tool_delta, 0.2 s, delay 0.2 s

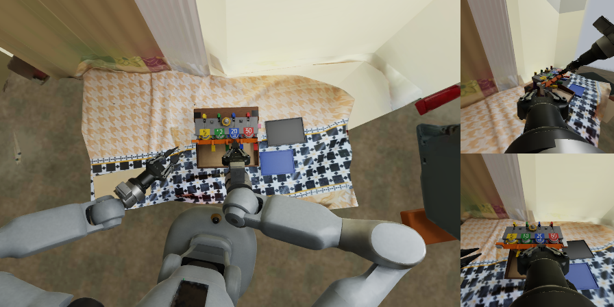R 17 901 141, -2 69 72, 100 0 3, 0. L -181 893 105, 65 35 68, 72 0 -69, 23. Camera 1082, 0 99 11, 100 0 0

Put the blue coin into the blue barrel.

R507499504500501500500 L500500500500500500499
